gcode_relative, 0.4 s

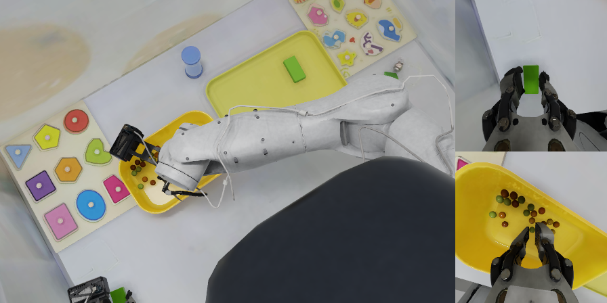R 404 42 19, 26 16 -95, 51 -86 0, 11. L 207 281 23, 49 -10 -87, -19 -98 0, 30. Camera 191 24 1025, 16 -10 -98, -55 -84 0

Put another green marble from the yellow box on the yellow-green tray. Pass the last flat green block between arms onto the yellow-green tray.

T1 G91 G1 X-5.9 Y-30.1 Z49.2 A0.2 B-0.1 C-0.1 S5.5
T2 G91 G1 X-0.8 Y-0.3 Z47.4 A-1.0 B-7.1 C-0.2 S18.0
